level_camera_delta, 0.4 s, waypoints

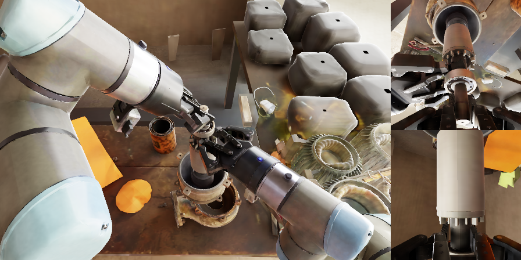R 20 397 291, -66 17 73, -74 -1 -67, 30. L 18 337 291, 56 77 28, -45 0 89, 21. Camera 815, 0 80 60, 100 0 0

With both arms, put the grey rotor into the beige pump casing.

R515494497502500500470 L515493498501500498480
